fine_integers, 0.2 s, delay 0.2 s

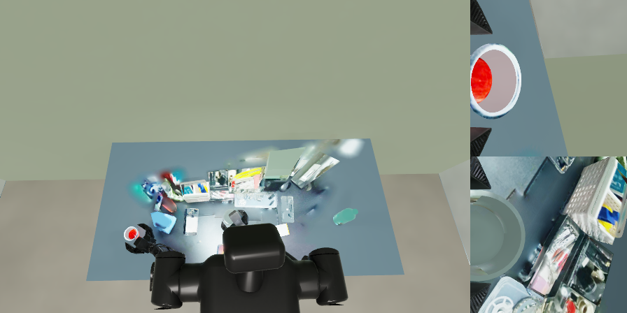R 302 63 29, 55 39 -74, 57 -82 0, 103. L 218 606 46, 47 80 -37, 86 -50 0, 103. Camera 39 38 1516, 39 -1 -92, -2 -100 0
30225,6295,2893,-26189,-8255,-10044,10300,21783,60556,4561,-19237,-11062,-13055,10300

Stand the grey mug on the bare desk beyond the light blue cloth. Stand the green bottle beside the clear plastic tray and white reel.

29066,5428,4393,-26184,-8252,-10055,10300,21075,58993,5367,-19244,-11066,-13109,10283
